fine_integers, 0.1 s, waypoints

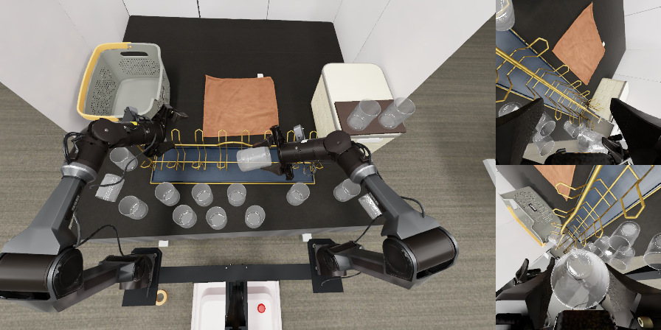R 286 -81 257, 21 77 -60, -68 -32 -65, 65. L 367 169 280, 50 -51 -70, 49 -50 71, 97. Camera 0 0 850, 40 -6 -92, -5 -100 4
28576,-8123,25711,-20118,9429,1974,6515,36677,16901,27997,22037,8943,3801,9705

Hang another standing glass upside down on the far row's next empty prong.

32253,-4809,30711,-16505,8718,2759,5450,34420,12011,29997,18857,11163,1860,9804
